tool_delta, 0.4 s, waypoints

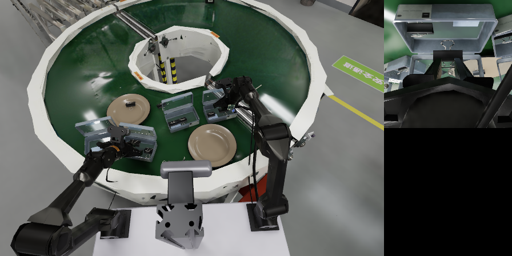R 155 791 618, -14 96 25, -93 -4 -36, 21. L -279 773 405, 13 75 65, -98 0 19, 19. Camera 877, -1 84 54, 100 2 0

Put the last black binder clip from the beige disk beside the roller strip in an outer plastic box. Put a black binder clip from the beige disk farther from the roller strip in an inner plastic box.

R485505493497492501479 L504502510500503500481
